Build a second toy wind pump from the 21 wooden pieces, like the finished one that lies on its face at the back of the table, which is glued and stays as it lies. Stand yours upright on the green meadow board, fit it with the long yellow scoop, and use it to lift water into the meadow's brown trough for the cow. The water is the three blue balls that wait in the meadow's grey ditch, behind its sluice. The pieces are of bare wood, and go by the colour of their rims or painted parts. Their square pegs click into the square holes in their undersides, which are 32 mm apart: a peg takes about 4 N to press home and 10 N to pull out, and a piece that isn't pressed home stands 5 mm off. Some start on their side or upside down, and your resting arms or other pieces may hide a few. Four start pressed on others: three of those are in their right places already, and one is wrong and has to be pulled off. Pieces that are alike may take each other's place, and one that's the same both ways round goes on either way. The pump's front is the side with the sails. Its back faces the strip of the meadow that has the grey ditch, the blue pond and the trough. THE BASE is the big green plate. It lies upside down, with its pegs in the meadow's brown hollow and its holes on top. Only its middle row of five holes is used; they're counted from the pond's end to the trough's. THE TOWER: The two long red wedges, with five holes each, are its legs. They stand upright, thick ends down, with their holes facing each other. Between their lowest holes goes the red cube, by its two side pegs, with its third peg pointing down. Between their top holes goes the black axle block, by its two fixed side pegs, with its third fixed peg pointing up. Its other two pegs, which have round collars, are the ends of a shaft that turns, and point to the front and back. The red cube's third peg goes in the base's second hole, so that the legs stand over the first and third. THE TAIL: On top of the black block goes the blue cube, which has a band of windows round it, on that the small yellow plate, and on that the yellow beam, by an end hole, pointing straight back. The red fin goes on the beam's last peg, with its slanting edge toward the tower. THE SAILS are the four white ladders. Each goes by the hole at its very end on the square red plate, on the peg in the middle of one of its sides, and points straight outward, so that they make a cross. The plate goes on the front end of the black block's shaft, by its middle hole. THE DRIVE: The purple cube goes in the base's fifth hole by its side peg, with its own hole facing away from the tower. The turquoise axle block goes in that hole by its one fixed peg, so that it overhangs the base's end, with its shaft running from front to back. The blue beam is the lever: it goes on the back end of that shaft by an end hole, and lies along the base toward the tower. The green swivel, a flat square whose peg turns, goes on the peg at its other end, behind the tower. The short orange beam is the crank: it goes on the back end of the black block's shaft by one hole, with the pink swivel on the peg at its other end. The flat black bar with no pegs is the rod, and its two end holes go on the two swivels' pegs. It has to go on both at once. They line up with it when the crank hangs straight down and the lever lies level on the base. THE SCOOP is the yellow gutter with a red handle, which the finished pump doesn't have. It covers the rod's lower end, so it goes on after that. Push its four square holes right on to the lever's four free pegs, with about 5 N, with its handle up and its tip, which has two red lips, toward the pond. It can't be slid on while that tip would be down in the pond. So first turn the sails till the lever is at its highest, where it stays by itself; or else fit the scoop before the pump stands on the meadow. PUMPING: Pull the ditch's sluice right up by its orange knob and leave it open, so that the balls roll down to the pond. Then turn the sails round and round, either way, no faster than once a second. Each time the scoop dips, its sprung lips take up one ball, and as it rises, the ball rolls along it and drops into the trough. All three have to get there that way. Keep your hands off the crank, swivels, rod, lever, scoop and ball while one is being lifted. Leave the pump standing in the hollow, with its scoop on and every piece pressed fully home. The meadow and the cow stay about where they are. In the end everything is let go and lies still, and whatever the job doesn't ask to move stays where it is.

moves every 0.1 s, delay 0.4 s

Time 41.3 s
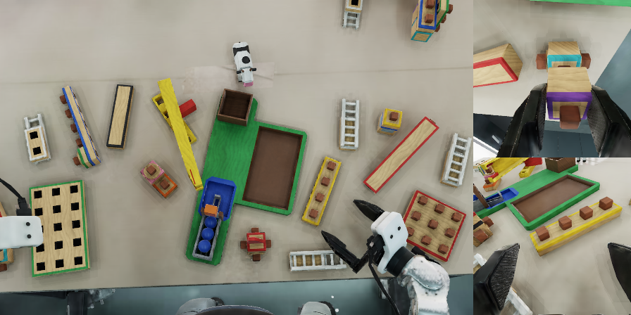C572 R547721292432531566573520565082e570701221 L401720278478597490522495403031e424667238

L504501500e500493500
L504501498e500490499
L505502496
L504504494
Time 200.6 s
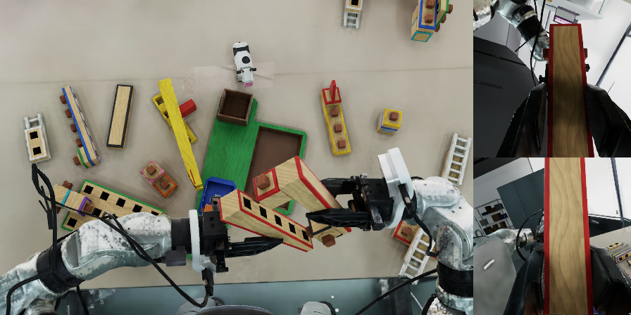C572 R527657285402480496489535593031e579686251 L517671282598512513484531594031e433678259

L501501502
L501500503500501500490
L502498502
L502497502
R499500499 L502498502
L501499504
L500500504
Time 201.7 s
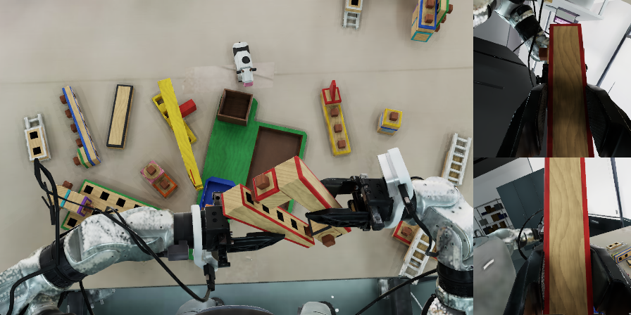C572 R527657285402480496489535593031e579686251 L518671283598513512485531594031e434678260

L499493498
L500494496
L502494495
L503496495
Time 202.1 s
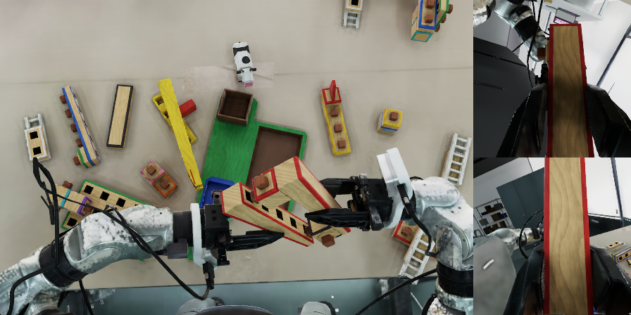C572 R527658285402480496489535593031e578686251 L518671284598513512485531594031e434678260

L504497495
L504498497
L504499499
L503499502
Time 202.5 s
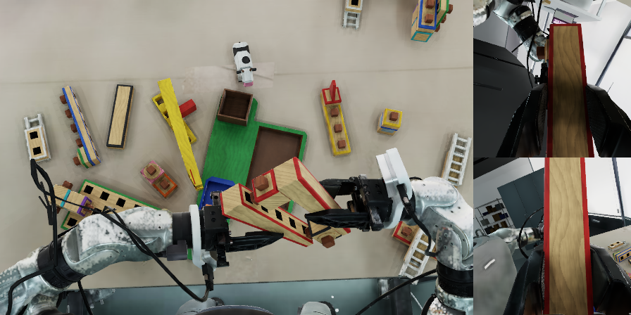C572 R527658284402480496489536593031e578686251 L518671283598514513483531594031e434677260

L502498503
L500496504
L499495504
L499494502
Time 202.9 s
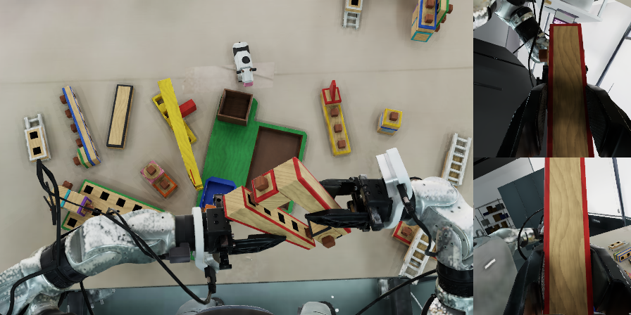C572 R527658284402480495488536593031e578686251 L518671283598514512484531594031e434678261

R500500499 L500494500
R501499500 L501494501
L502495501
L502495501
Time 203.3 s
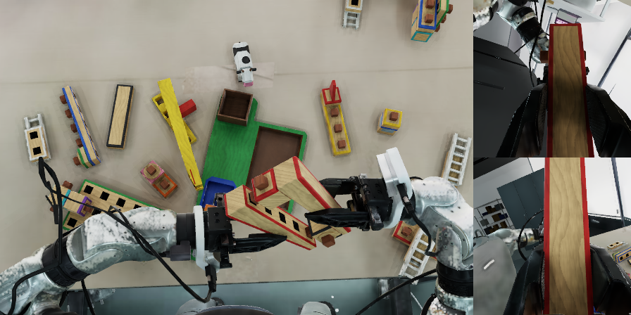C572 R527658285402480496489535593031e578686251 L519672283599513511486532594031e434678261

L502495501
L502495500
L501495500
L501495500
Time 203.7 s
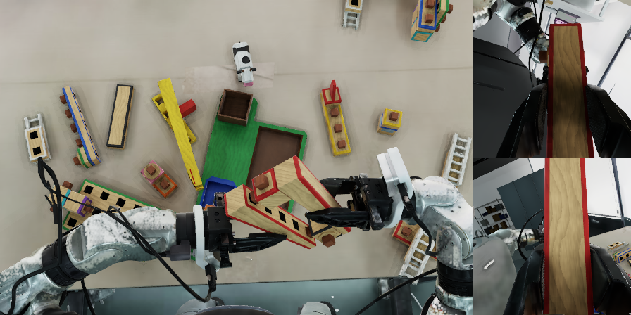C572 R527657285402480496489535593031e578686251 L519672283598513511485531594031e434678261

L501495500
L501495500
L501495501
L501496501
L501496500
L500496500
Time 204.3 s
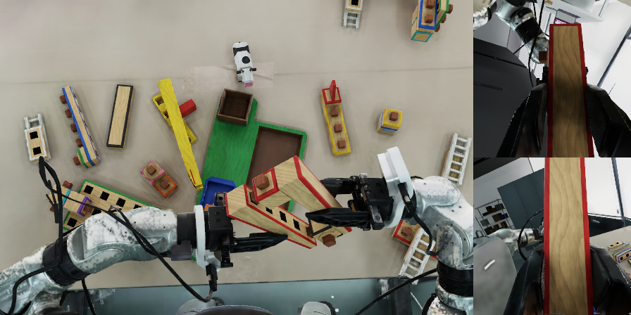C572 R527657285402480496489535593031e579685251 L519672283598514512485531594031e434678261

L499499500
L497502499500500500490
L497503500
L495501499501500499490
L495501497501500498490
L496501497
